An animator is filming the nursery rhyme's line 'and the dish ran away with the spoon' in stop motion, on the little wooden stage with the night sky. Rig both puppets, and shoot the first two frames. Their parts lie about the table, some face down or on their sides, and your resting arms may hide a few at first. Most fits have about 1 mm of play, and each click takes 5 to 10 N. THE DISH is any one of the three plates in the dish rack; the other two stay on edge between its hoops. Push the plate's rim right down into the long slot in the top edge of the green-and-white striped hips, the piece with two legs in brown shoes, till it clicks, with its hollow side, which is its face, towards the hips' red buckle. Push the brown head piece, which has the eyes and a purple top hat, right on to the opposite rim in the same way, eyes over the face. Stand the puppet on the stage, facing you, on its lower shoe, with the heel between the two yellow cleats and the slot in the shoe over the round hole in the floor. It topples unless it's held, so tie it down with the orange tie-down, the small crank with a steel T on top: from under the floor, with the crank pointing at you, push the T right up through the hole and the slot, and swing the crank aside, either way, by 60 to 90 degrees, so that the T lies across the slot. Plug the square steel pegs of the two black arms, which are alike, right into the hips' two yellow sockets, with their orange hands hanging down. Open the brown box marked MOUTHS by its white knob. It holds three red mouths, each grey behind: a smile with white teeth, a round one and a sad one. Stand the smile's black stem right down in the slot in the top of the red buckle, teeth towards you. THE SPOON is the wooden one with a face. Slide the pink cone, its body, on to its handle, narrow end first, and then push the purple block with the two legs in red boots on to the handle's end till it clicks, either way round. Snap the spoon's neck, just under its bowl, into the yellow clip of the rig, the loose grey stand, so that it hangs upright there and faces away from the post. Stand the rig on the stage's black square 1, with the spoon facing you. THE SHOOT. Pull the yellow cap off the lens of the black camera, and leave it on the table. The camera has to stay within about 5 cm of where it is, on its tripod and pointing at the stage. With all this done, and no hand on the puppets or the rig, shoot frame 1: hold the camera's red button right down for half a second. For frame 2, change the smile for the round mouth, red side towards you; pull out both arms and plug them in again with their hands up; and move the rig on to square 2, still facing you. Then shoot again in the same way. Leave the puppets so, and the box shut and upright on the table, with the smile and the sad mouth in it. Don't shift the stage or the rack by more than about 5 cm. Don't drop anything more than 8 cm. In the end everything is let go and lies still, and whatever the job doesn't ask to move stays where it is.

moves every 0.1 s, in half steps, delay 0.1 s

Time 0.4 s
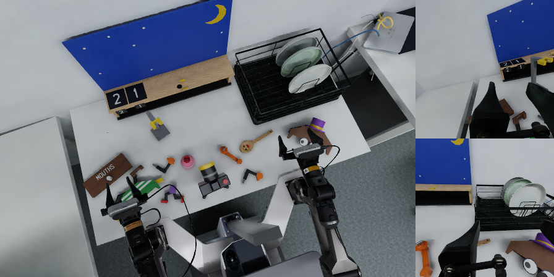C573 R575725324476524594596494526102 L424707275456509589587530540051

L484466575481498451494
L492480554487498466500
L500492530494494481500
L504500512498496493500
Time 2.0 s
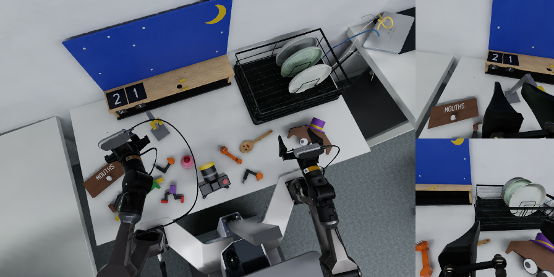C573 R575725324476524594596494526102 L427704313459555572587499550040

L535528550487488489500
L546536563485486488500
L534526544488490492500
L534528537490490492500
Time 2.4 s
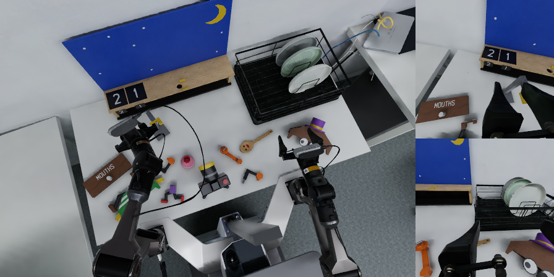C573 R575725324476524594596494526102 L433709323458563565583498556040

L535530533490490492500
L540532537489490494500
L537530532491490495500
L525520519493492495500
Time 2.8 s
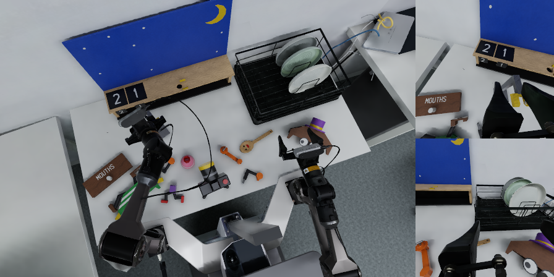C573 R575725324476524594596494526102 L438713328457567561581499559040

L521516514495494496500
L518516510494494498500
L518516510496494499500
L518516510496496499500
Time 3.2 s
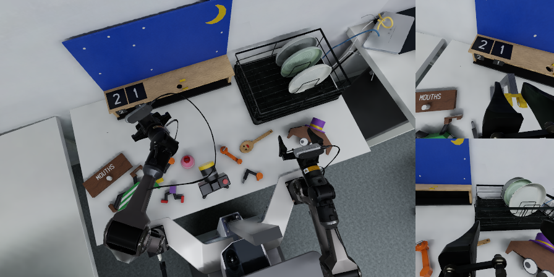C573 R575725324476524594596494526102 L442716331456569557579500561040

L516514510496496499500
L516510510
L516510508496496499500
L513510507
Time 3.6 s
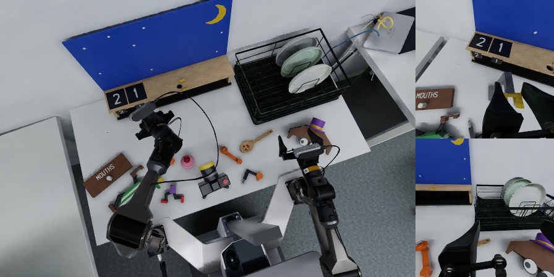C573 R575725324476524594596494526102 L443718333456570556579500562040

L509508503
L506506500
L504502499
L504502499
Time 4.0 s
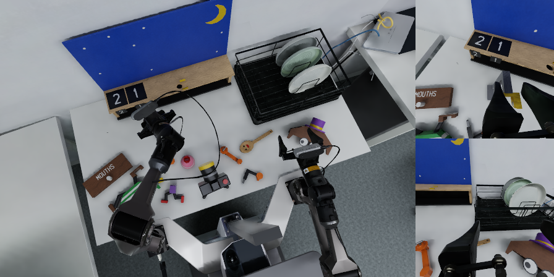C573 R575725324476524594596494526102 L444718334455571555578500563040

L504502499
L504502499
L504502499
hold
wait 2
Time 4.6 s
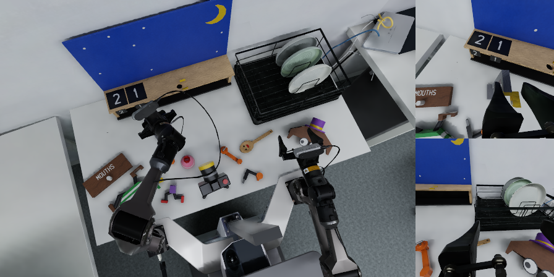C573 R575725324476524594596494526102 L445719333455571555578500563040

hold
L492512512
L486522523
L483524524
L483520526
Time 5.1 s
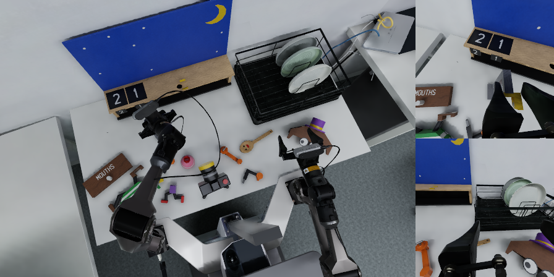C573 R575725324476524594596494526102 L444721334455572553577502564040

L485514524
L486512523
L486510521
L487506519
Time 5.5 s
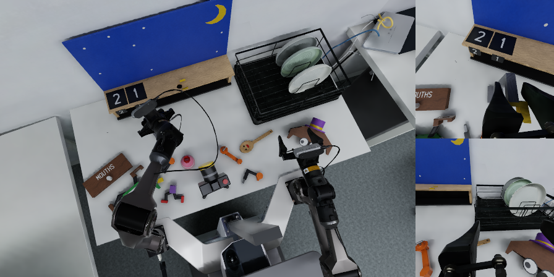C573 R575725324476524594596494526102 L442725337455572552577501564040

L488506517
L488506517
L488506517
L490504516
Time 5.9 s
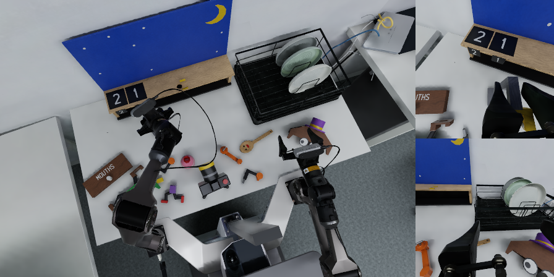C573 R575725324476524594596494526102 L441727339455572552577501564040

L492500512
L495496509
L495494509
L495494509
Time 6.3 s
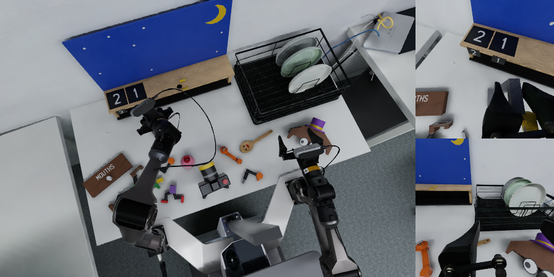C573 R575725324476524594596494526102 L441728339455572552577501564040

L495494507
L495496507
L499498504
hold
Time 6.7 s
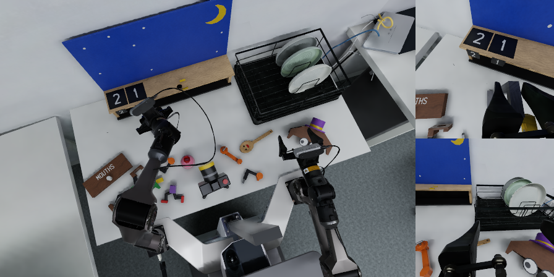C573 R575725324476524594596494526102 L440727340455571554577501563040

hold
hold
hold
L500500500500498500460
L500500500500498500460
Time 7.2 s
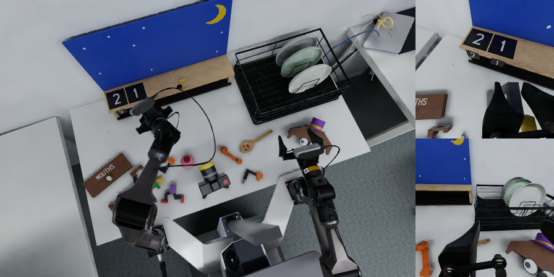C573 R575725324476524594596494526102 L440727340455571554577501563039

L498500499500498500464
L500500500500500500464
L500500500500500500464
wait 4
L508488490500498500514
L515478480
L520468473
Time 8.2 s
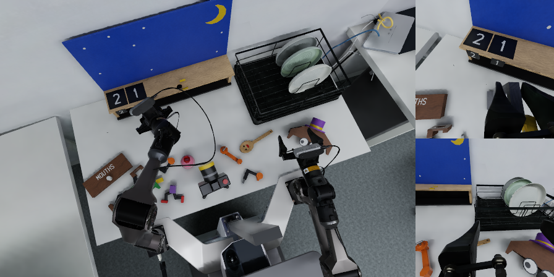C573 R575725324476524594596494526102 L440727340455571554577501564048

L524460468500500500492
L525458466501500498491
L525460464499500497494
L517472474
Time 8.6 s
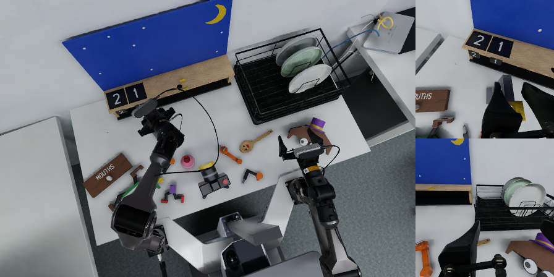C573 R575725324476524594596494526102 L444721336455570555577500564041

L510484482
L506494489
L505496491
L505496491
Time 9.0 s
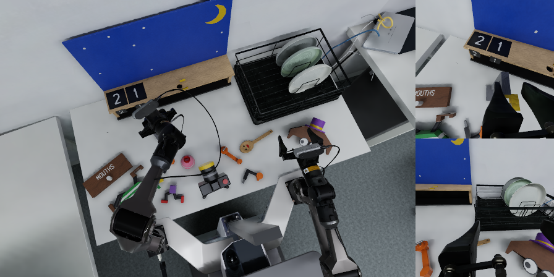C573 R575725324476524594596494526102 L445719335455570555577500564040

L505496491
L505496493
L501498496
hold
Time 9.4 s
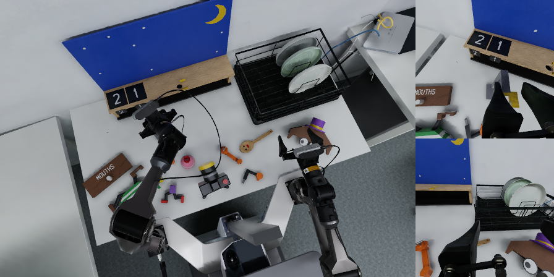C573 R575725324476524594596494526102 L445718334455571554577500564040

hold
hold
L509486475504498501525
L515476457508498503525
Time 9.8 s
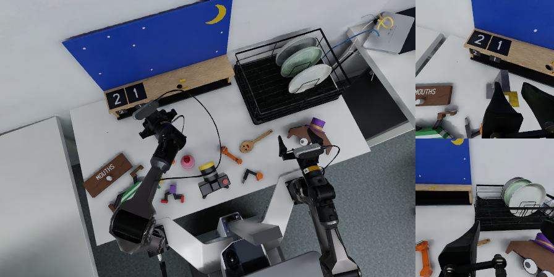C573 R575725324476524594596494526102 L446718333455571554577500564051

L517472445509498503514
L513476451509498505500
L506484466507498505500
L506502483504498506500
